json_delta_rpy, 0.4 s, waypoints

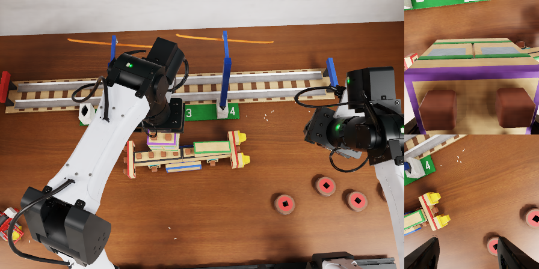R 281 -227 257, 39 11 -92, -34 -91 -25, 48. L 333 99 203, 8 -5 -100, -8 -100 4, 63. Camera 29 22 899, 37 -1 -93, -4 -100 0

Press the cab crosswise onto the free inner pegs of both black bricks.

{"right": {"position": {"x": 0.0, "y": 0.0, "z": 0.2}, "grip": 0.52}, "left": {"position": {"x": -13.7, "y": -20.9, "z": -20.4}, "rotation": {"roll": 1.9, "pitch": 3.5, "yaw": 7.2}, "grip": 0.24}}
